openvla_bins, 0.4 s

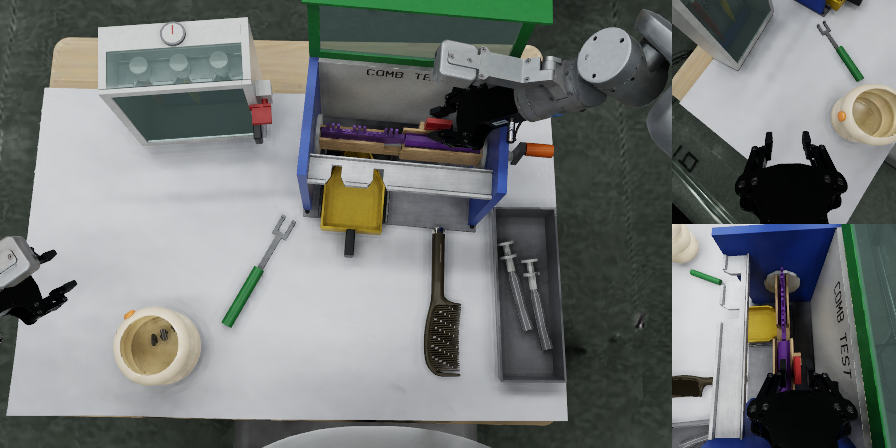R 139 -133 909, -63 10 77, 11 -97 22, 25. L -359 63 875, 44 -27 86, 57 82 -4, 39. Camera 1036, 0 -22 -98

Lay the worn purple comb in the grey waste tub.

97 132 116 127 130 126 97 128 128 128 128 128 128 148
